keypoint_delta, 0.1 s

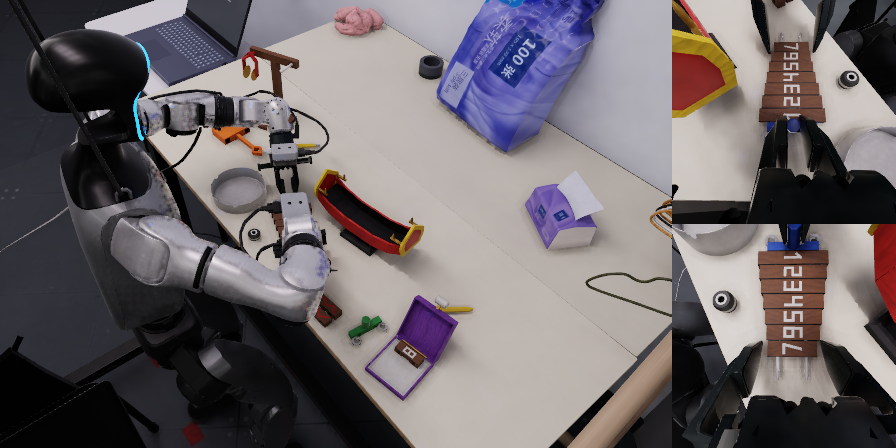R -74 835 683, -12 82 56, 98 1 20, 65. L -95 819 801, 12 73 -67, -98 0 -18, 14. Camera 851, 0 75 66, 100 0 0

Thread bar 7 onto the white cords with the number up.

R500499498496500499505500500 L500500500514500502487500497
